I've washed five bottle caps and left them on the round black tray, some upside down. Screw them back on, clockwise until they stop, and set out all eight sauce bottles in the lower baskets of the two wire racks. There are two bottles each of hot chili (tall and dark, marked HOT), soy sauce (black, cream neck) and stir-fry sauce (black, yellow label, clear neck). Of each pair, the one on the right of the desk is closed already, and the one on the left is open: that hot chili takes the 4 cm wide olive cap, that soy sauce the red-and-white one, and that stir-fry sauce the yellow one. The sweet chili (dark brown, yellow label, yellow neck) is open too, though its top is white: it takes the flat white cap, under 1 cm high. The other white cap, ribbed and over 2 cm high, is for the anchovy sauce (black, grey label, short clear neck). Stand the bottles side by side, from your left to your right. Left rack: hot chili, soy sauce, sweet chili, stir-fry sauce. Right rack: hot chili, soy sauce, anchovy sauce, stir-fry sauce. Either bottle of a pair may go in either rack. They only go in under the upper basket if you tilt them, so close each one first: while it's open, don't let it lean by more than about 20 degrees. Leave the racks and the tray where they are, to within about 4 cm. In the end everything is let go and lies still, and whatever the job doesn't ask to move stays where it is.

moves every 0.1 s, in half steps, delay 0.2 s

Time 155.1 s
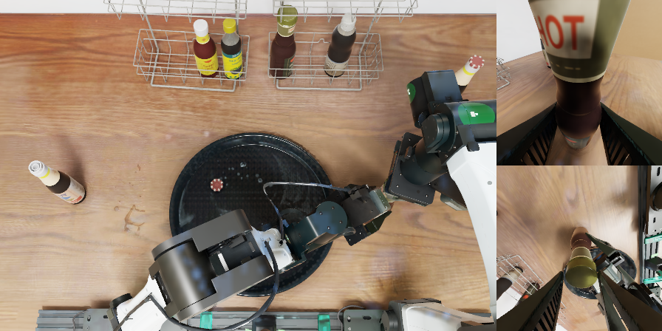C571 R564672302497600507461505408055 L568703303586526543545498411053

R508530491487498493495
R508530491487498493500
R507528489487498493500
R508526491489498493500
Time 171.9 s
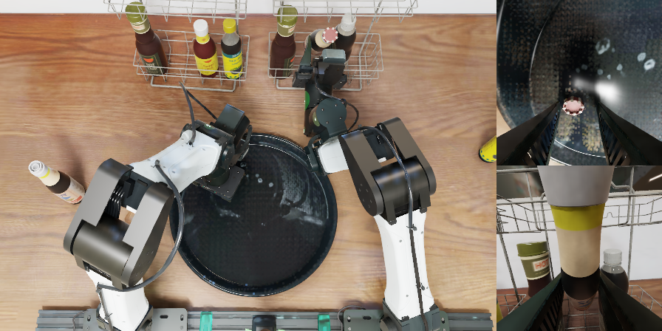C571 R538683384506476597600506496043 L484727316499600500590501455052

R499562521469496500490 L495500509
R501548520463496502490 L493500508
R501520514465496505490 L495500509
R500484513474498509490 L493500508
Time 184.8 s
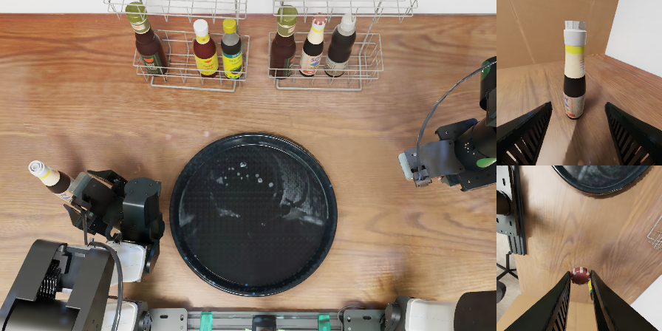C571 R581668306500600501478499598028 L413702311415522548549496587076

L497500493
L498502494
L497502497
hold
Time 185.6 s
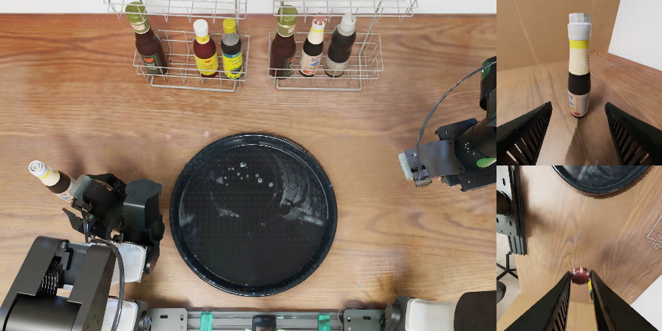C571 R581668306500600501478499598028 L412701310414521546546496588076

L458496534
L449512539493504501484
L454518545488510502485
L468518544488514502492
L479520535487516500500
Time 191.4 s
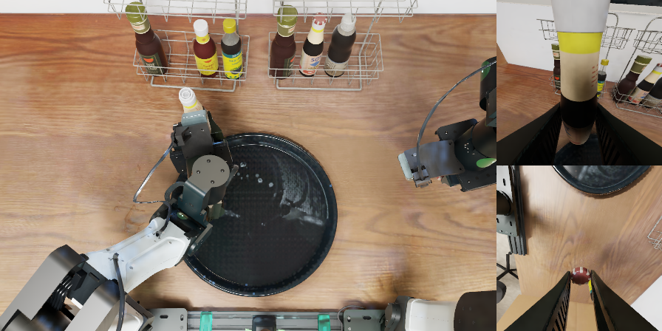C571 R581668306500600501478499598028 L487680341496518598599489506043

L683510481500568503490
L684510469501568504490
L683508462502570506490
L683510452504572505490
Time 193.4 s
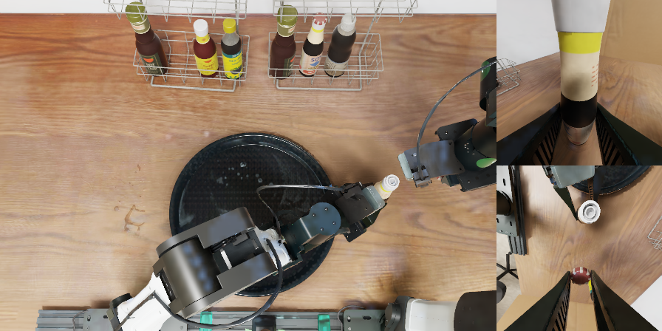C571 R581668306500600501478499598028 L567702306585520549550498413043

L505520478497512503490
L505520478497512503490
L505520478497512503490
L504520479497512503490
L502516483497508503490
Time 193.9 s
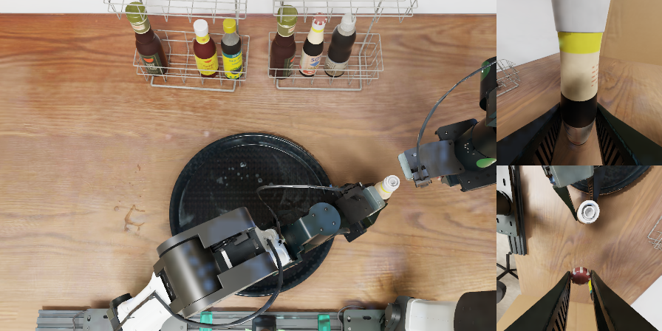C571 R581668306500600501478499598028 L567702305586520547548498412043

L501510489497506503490
L498506494
L496506498
L494506499
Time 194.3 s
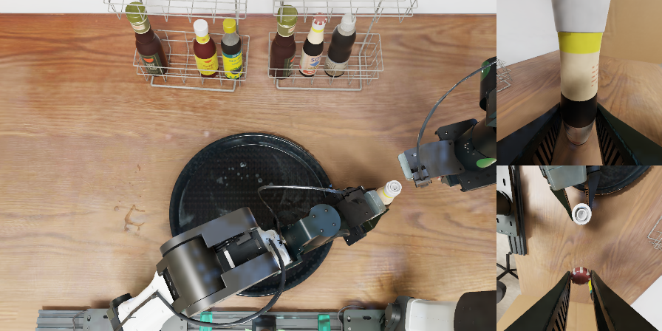C571 R581668306500600501478499598028 L568704303588520543544497410043

L494506502
L494506502
L497502503
hold
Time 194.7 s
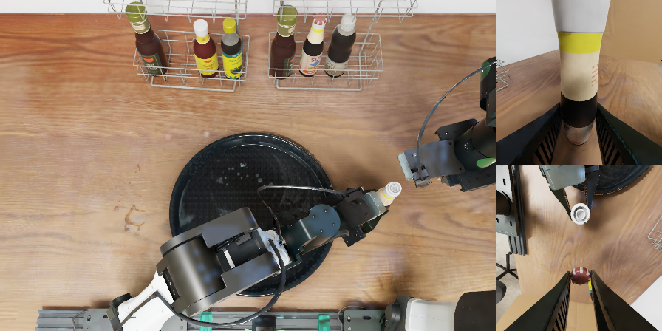C571 R581668306500600501478499598028 L568704303588521543544497410043

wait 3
R480500498500492500500 L500498500
R461502493500482500500 L503496500
R429502488500468500500
R406500486500456500500 L501496502
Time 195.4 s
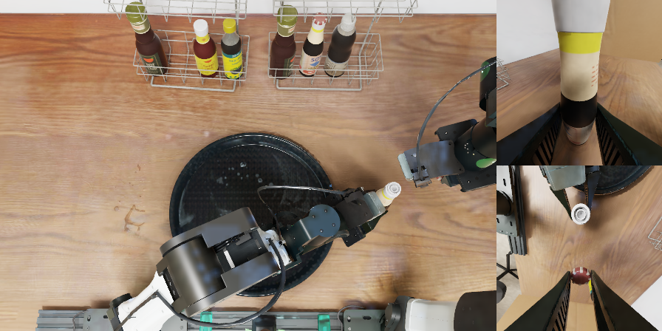C571 R580669305500600501476499597028 L568704303588522543544497410043

R415506487502460499500 L503496500
R433514490500468500500
R462522495500482500500 L503496500
R480528498500492500500 L503496500
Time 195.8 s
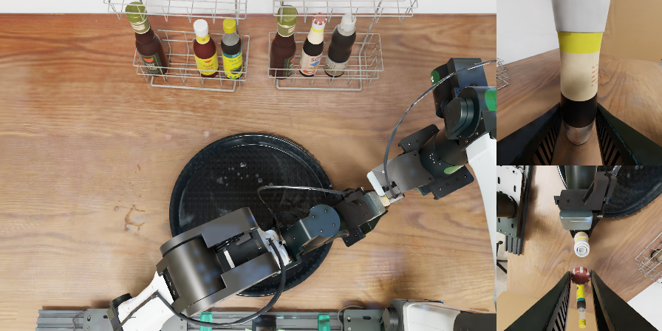C571 R565670303500600500455500589028 L568704303588522543544497410043

R490520498 L503496500
R493508498 L503496500
R493500501 L503496500
R493498501 L503496500
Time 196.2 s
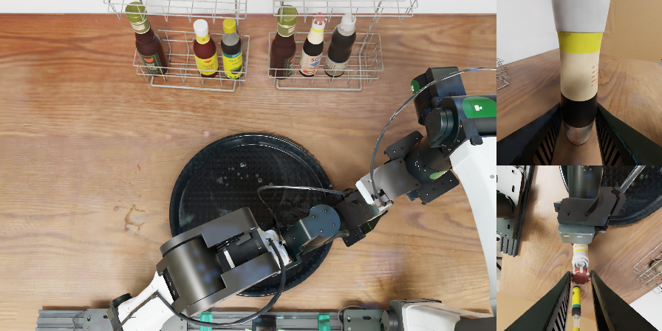C571 R565674302500600499454501589028 L568704303588522543544497410043

R493498501 L503496500
R493498501 L502496499
R493498501
R496500501
hold
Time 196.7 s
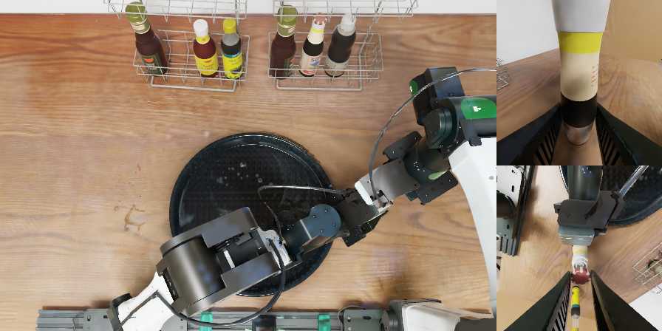C571 R564673302500600500453500588028 L568704303588522543544497410043

hold
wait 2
R499508496500498500500
R498514491
R498520491
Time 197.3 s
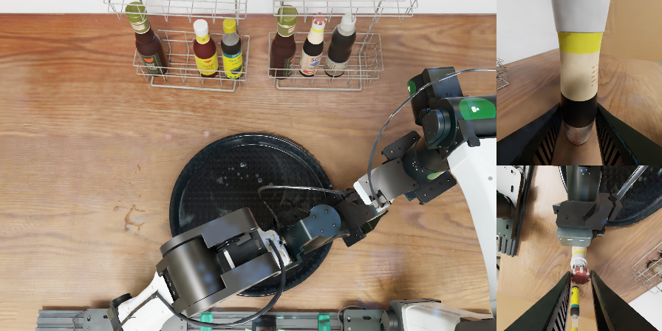C571 R564674302500600500452499588028 L568704303588522543544497410043

R499520496
R499520498
R500518500
R502518499497532500500
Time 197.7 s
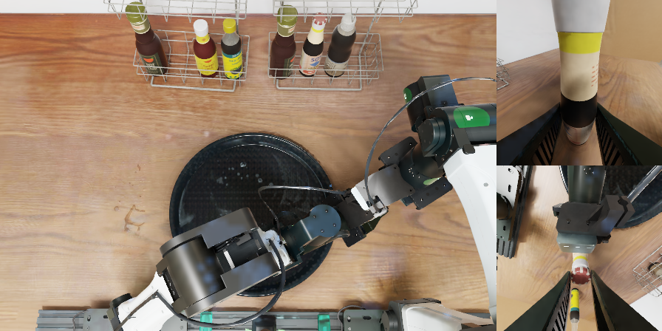C571 R563676301499600502452498588028 L568704303588522543544497410043

R502516499496564501500
R502516499493558501500
R503516497493540501500
R502516496492488499500
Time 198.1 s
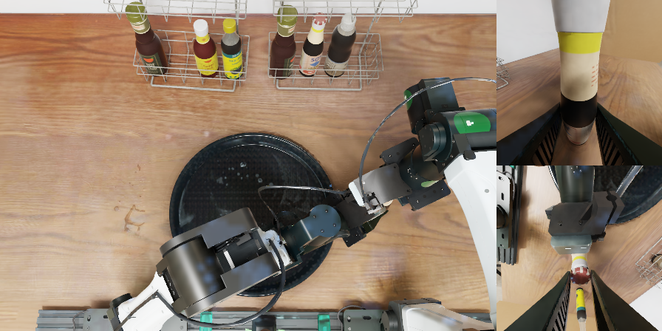C571 R563676302499600504469496595028 L568704303588522543545497411043

R502516496493446498500
R502516496493446498500
R503516497493460498500
R503516497492498499500
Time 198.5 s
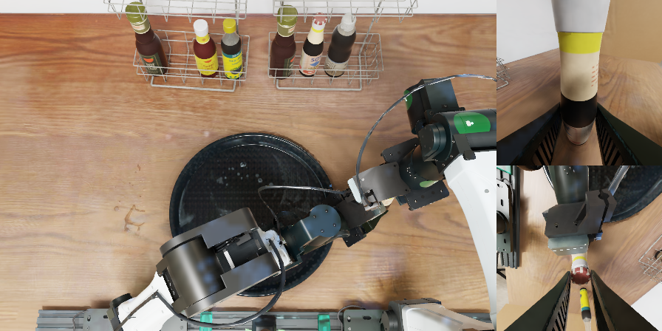C571 R563676302499600504460496592028 L568704303588522543545497411043

R502516499493526501500
R502516499493570501500
R503516497491604502500
R501516502493632503500
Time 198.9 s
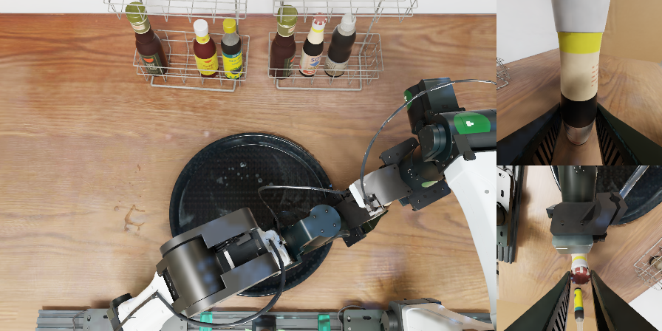C571 R563676302499600504466496594028 L568704303588522543545497411043

R501514507493646503500
R501514507491654505500
R501514507491658505500
R502514506491662505500
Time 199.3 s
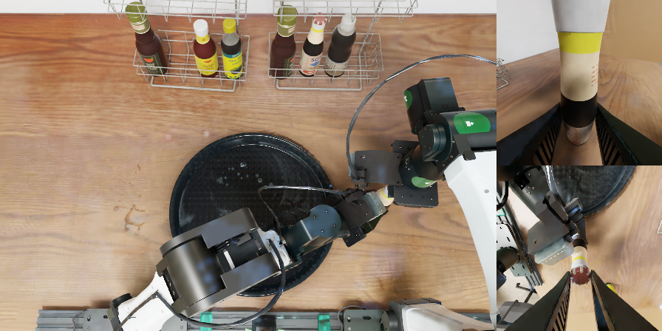C571 R563676303499600504539497592028 L568704303588522543545497411043

R502512506493662503500
R502512506493664503500
R501508504494662505500
R501506504495662504500
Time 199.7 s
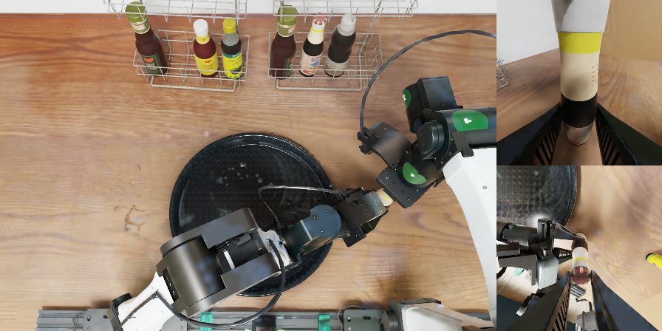C571 R564677303500600503588499547028 L568704303588522543545497411043

R501504504495662504500
R501504504497662505500
R501502504495664507500
R500500503495664507500
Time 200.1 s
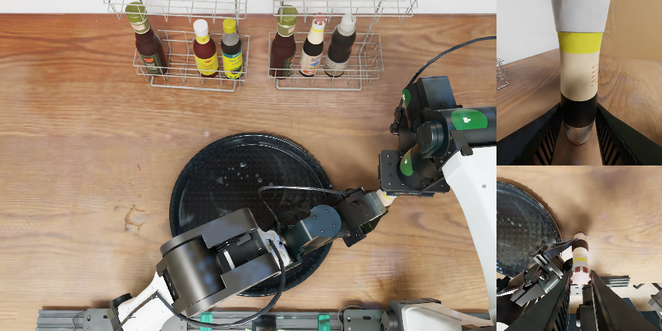C571 R565677303501600503596500472028 L568704303588522543545497411043

R498498504496664508500
R497498505498664507500
R495496507499666508500
R495496507499656508500
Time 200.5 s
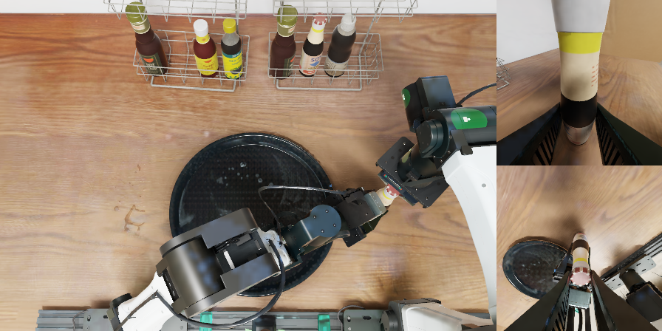C571 R566677302502600503550501414028 L568704303588522543545497410043

R492496506500644510500
R491498505500616510507
R492498499499590508500
R492498499499558508500
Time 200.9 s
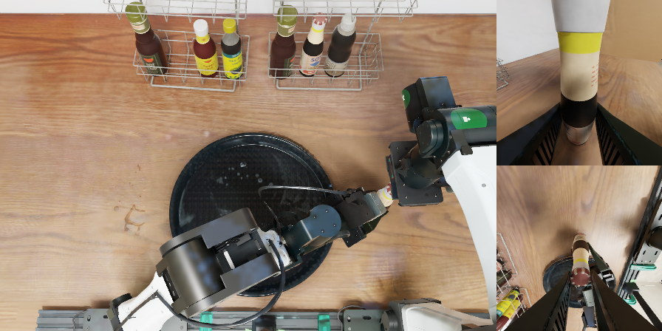C571 R566677301503600502486502401028 L568704302588522543544497410043

R493498501499538508500
R493498501499524508500
R493498501499516508500
R491498502501510507500
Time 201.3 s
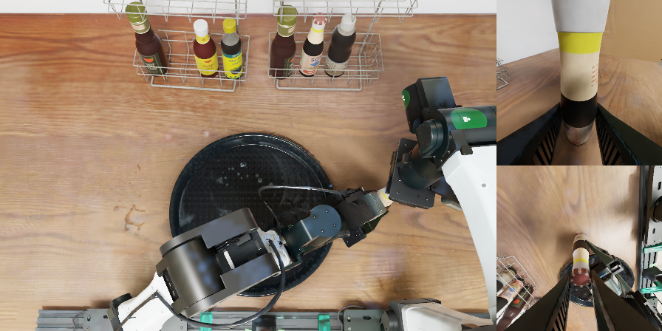C571 R566677301503600501466502406028 L568704302588522543544497410043

R491498502501508507500
R491498502499506506500
R491498502499504506500
R493498503499502506500
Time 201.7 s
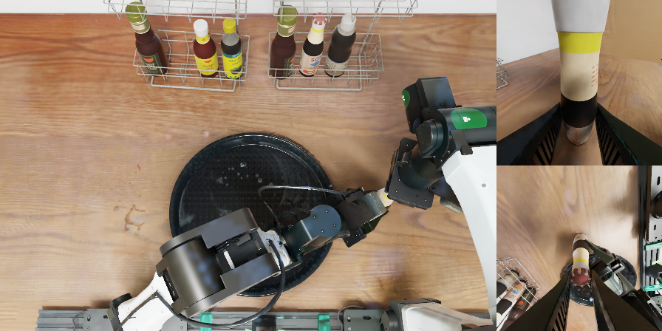C571 R566677301503600501462502407028 L568704302588522543544497410043

R493498503499500506500
R493498503
R493498503
R493498503
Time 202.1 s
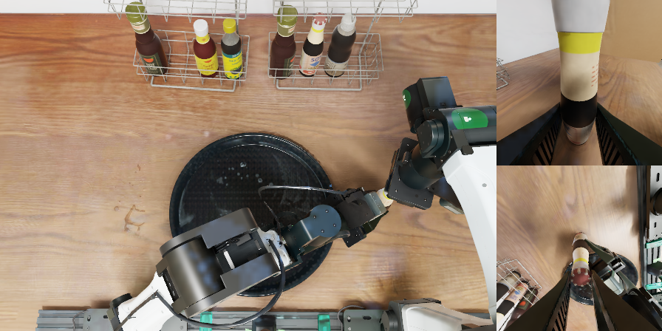C571 R566677301502600501461502408028 L568704302588522543544497410043

R495498504
R497500503
hold
hold
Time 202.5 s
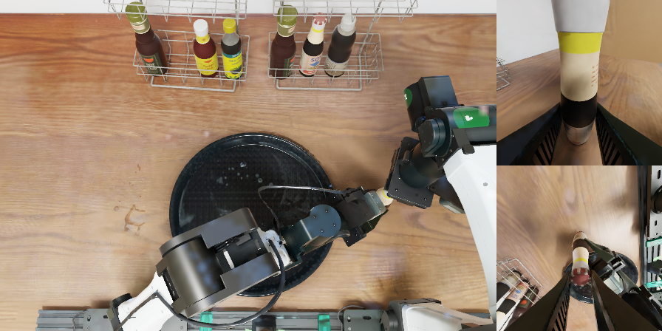C571 R565677301500600502460502408028 L568704303587522544545497411043

hold
R500500500500498500514
R500500500500498500506
R506500501
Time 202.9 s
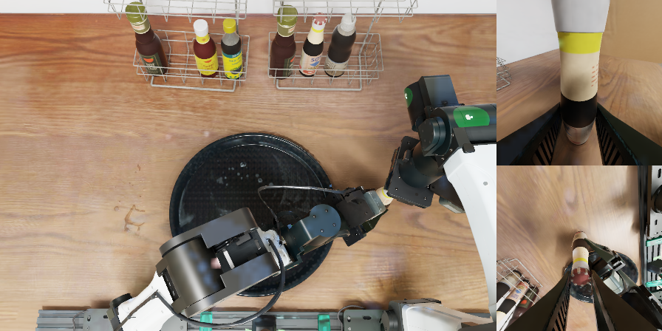C571 R564677301498600501460500408034 L568704303587522544545497411043

R518500500501498489500
R518478500501498489500
R517454499501498489500
R534444498506490485540 L498476501
